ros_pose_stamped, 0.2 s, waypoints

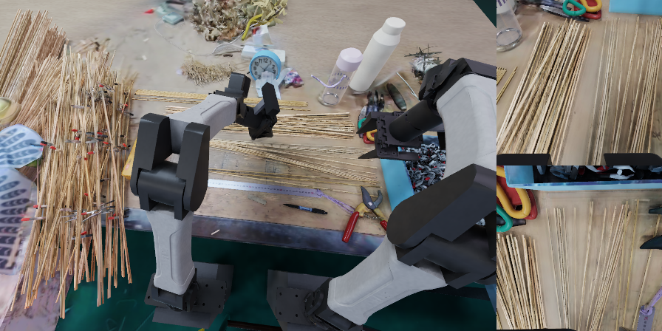R 403 -268 144, 19 0 -98, -98 -1 -19, 73. L 480 -20 52, 21 -79 -57, -97 -23 -5, 10. Camera 75 10 598, 45 5 -89, 10 -100 0
right_pose: {position: {x: 0.4030, y: -0.2685, z: 0.1443}, orientation: {x: -0.706, y: 0.702, z: -0.065, w: 0.068}}
right_gripper: {position: 0.0731}
left_pose: {position: {x: 0.4802, y: -0.0197, z: 0.0523}, orientation: {x: 0.687, y: -0.561, z: 0.375, w: 0.268}}
left_gripper: {position: 0.0097}

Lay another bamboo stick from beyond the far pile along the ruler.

right_pose: {position: {x: 0.4030, y: -0.2683, z: 0.1444}, orientation: {x: -0.706, y: 0.702, z: -0.065, w: 0.068}}
right_gripper: {position: 0.0738}
left_pose: {position: {x: 0.5207, y: 0.0021, z: 0.0641}, orientation: {x: 0.677, y: -0.559, z: 0.408, w: 0.250}}
left_gripper: {position: 0.0105}
